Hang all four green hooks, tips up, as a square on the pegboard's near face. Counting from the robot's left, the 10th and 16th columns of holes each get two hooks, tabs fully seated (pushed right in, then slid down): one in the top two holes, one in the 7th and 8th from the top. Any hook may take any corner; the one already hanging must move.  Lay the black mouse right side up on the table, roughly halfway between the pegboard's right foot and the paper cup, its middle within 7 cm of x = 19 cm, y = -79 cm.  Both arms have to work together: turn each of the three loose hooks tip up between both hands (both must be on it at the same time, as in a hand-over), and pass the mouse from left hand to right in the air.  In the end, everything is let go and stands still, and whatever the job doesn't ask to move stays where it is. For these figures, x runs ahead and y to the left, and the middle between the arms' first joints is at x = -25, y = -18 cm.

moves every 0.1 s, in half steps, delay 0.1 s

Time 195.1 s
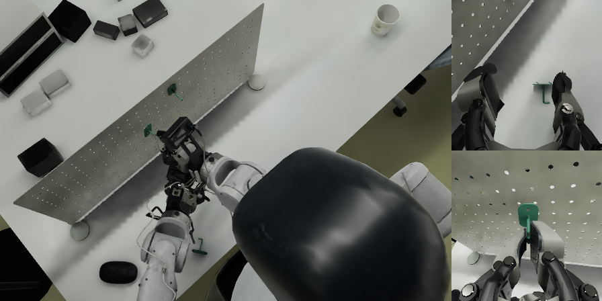C572 R461734336420520556560520578003e581756287 L483782327519548586596508475061e461739194

R457468453513512492498 L536542518480500508500
R475482470509508494498 L524526512489500505500
R478490487508506496498 L514524508489500505500
R479496502508508496498 L508530503487498505500
R478494504506508495498 L509526504489500505500e516510519
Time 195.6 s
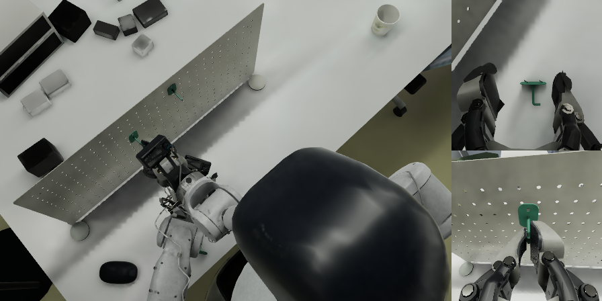C572 R454729330427518566568509572003e569753285 L488791330515561578596509474061e465742203

R482496502505506496498 L506524502492500504500
R486496500504504498498 L504520501493498503500
R489498502504504498498 L504518501493500503500
R489496502504504498498 L506516502494500501500
R490498500504504498498 L503514502494500501500
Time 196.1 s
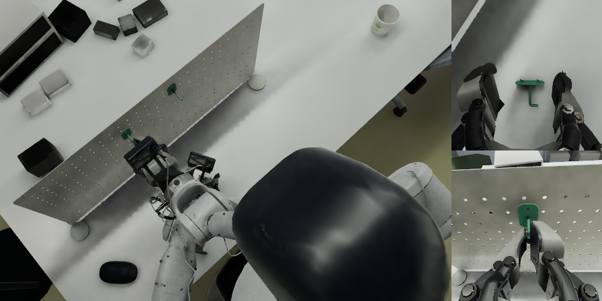C572 R450728331431517571572504569003e564751284 L490796330513566574596510474061e467743206

R490498500504504498498 L504514501493500503500
R493498500 L504512501
R496498499 L504506501
hold
hold
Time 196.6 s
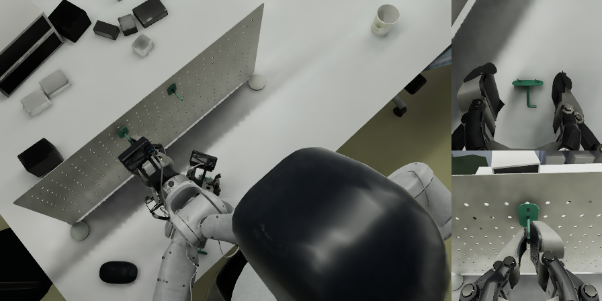C572 R448727332433516572574502568003e561750284 L490799330512569572596510474061e468744208

hold
R498502503 L500510500
R493500507497500500498 L502518501
R491500509 L501520498
R493498510 L503518500499502502500
R494500508 L503518500
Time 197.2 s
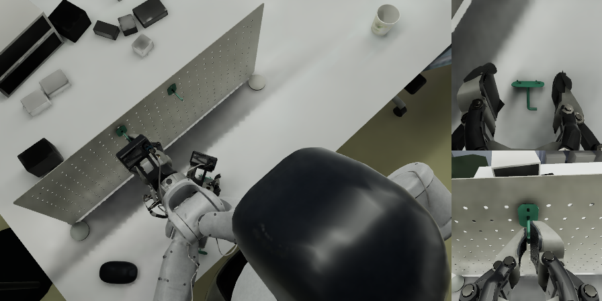C572 R447727333433517572574502568003e560750285 L490801331512568572596511474061e468744209

R494500508 L503516500
R496504502 L502512501
R499506502e501500513 L502512501
R499508502e501500513 L502512501
R500508503 L500512500
